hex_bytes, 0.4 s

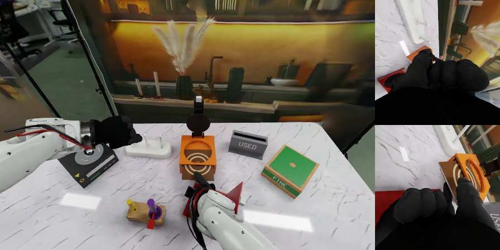R 16 637 346, -22 0 98, 0 -100 0, 26, tips -1 -130 191, 2 -175 194, 10 -130 121, 20 -128 110, 29 -125 98. L -207 472 404, -5 91 41, 85 -17 50, 0, tips -23 156 175, -29 170 178, -16 137 116, -2 136 108, 9 134 100. Camera 702, -2 71 71, 100 2 0

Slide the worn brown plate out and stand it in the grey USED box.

7EF7FA81B8068067FCDCF8497AF7D583784C7D8800800800800800800800800800800800800800800800FFF800800800800800800800800800800800800800800800
